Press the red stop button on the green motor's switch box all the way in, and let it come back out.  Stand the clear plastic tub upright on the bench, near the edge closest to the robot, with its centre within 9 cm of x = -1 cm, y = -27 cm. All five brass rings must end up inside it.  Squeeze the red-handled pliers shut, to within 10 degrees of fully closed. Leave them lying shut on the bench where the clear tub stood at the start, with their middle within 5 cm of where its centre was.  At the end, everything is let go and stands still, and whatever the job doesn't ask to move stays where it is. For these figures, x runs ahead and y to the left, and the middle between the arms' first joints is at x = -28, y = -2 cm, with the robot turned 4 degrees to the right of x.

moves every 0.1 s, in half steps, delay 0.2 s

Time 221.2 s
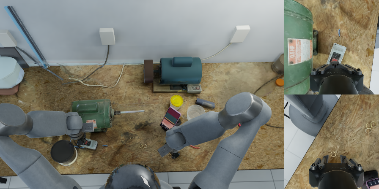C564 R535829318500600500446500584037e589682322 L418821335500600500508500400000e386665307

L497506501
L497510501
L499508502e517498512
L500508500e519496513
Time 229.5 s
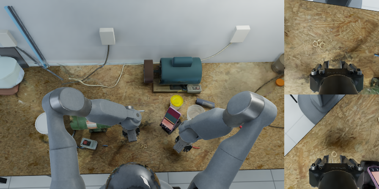C564 R551829326501600500428500569035e586671318 L483829343501600500401501484037e425684334

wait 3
R500504500
R500508500
R501510498
R501510498
R500510500
R500510500
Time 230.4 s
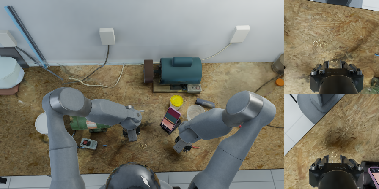C564 R551830326501600500428500569035e586673319 L483829343501600500401501484037e425684334

R500510500
R501510498
R500510500
R500510500
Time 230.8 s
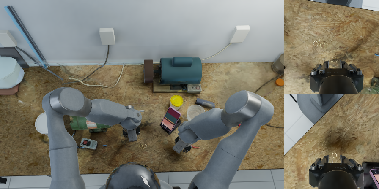C564 R551832326501600500428500569035e586674320 L483829343501600500401501484037e425684334

R500510500
R500500500
hold
R500498500
R500496500
hold
R501498498500500500474
R501500496500500500474
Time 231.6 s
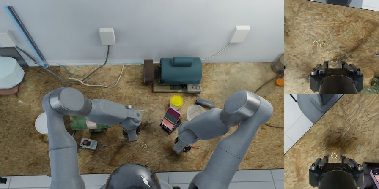C564 R551833327501600501428500569035e586675321 L483829343501600500401501484037e425684334

R501500496500500500481
R503500499500500500493
R502500501500500500493
R500500500500500500493
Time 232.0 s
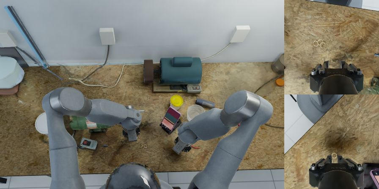C564 R551833326501600501427500569017e586674320 L483829343501600500401501484037e425684334

R500484500
R500468500
R500444500
R501432498
R499454502
R500484500e513494487
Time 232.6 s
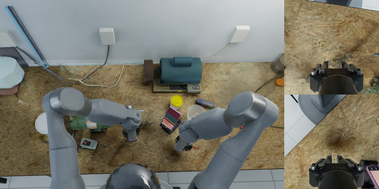C564 R551825326501600500427500569017e587669316 L483829343501600500401501484037e425684334

Re509506497
hold
hold
hold
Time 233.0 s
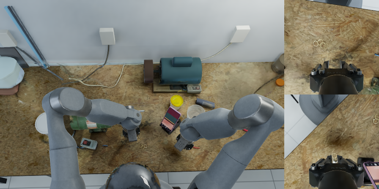C564 R551821326501600501428500569017e589665312 L483829343501600500401501484037e425684334

R508496509500502500483
R518492516500506500490
R543478542500512500490
R563468559500516500490
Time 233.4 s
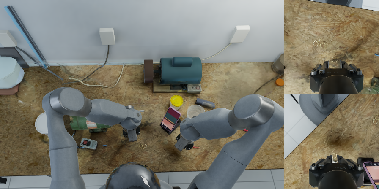C564 R552821327501600500428500569017e589665311 L483829343501600500401501484037e425684334

R573464585503522499491
R572466593503524499500
R567470604503524499500e530514485
R500500500500500500500
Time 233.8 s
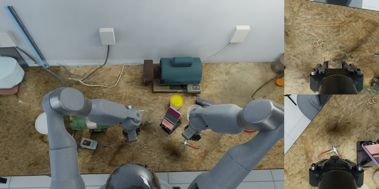C564 R563815338500600499437501577000e593663306 L483829343501600500401501484037e425684334

R500500500500500500500
R503498491494502500500
R516494527
R503498503
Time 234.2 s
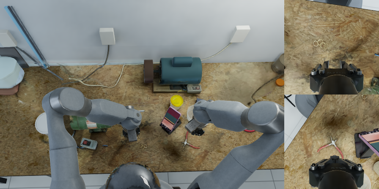C564 R567813343501600498441502580000e596664304 L483829343501600500401501484037e425684334

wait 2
R497502495500494500537
R494504492500486500537
R485510476499472502530
R478514463499460502510
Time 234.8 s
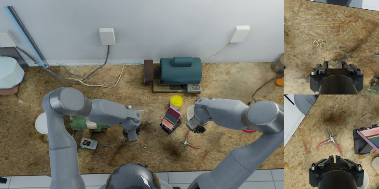C564 R568813345501600499439502579016e596664304 L483829343501600500401501484037e425684334

R475518454500454500500
R473518453500452500500
R471520448497452501500e499508508
R471522446497452501500e501512511
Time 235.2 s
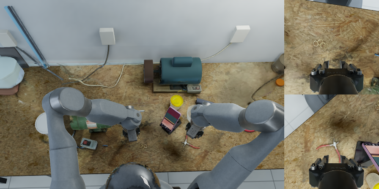C564 R563815339501600501418501558036e594663305 L483829343501600500401501484037e425684334

R470526452497454503500
R473528455497452501500
R480534464500462500500
R482540467497472501500
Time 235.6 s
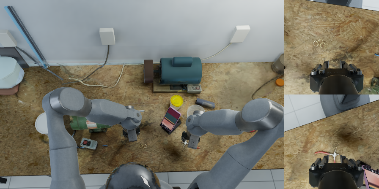C564 R558820331501600501403500526036e593665308 L483829343501600500401501484037e425684334

R490540478497486501500
R495534490e506536521
R499520497e510524509
R498508499
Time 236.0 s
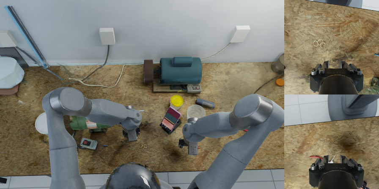C564 R556827326500600501400500510036e590669314 L483829343501600500401501484037e425684334

hold
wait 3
R500504500
R502508501
R502510501
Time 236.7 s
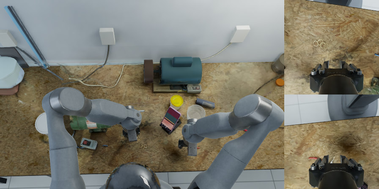C564 R555829326500600500400500510036e591672315 L483829343501600500401501484037e425684334

R500510500
R500510500
R498508499
R498506499
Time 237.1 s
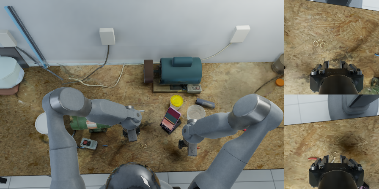C564 R556831326500600500400500510036e591673316 L483829343501600500401501484037e425684334

R498506499
R500504500
R500504500
R500504500
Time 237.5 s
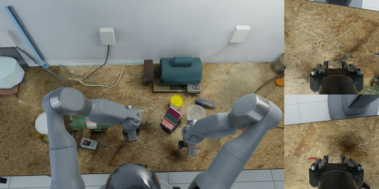C564 R556832326500600500400500510036e591674317 L483829343501600500401501484037e425684334

R498504499
R498504499
R498504499
R500504500
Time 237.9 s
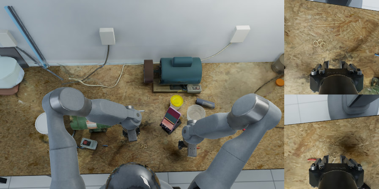C564 R556833326500600500400500510036e591675317 L483829343501600500401501484037e425684334

R499504502
R499504502
R500500500
hold
R500498500
R500496500
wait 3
